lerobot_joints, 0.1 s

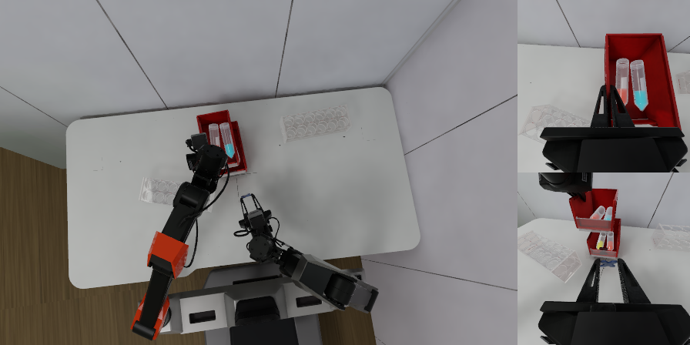R joints 56 120 -41 -60 -42 14, 336 -13 115, 95 24 -21, 24 -97 0, 28. L joints -32 138 -135 45 26 -25, 503 103 161, 77 9 -64, 9 -100 -3, 6. Camera 223 -9 1245, 17 -4 -98, -12 -99 2
{"right_j1.pos": 56.0, "right_j2.pos": 120.0, "right_j3.pos": -41.2, "right_j4.pos": -59.6, "right_j5.pos": -41.8, "right_j6.pos": 14.2, "right_grip.pos": 27, "left_j1.pos": -31.7, "left_j2.pos": 137.9, "left_j3.pos": -135.5, "left_j4.pos": 45.5, "left_j5.pos": 26.5, "left_j6.pos": -25.4, "left_grip.pos": 6}

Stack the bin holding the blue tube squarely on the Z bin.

{"right_j1.pos": 56.0, "right_j2.pos": 120.0, "right_j3.pos": -41.2, "right_j4.pos": -59.6, "right_j5.pos": -41.8, "right_j6.pos": 14.2, "right_grip.pos": 23, "left_j1.pos": -32.8, "left_j2.pos": 139.1, "left_j3.pos": -138.6, "left_j4.pos": 46.6, "left_j5.pos": 27.1, "left_j6.pos": -26.2, "left_grip.pos": 0}
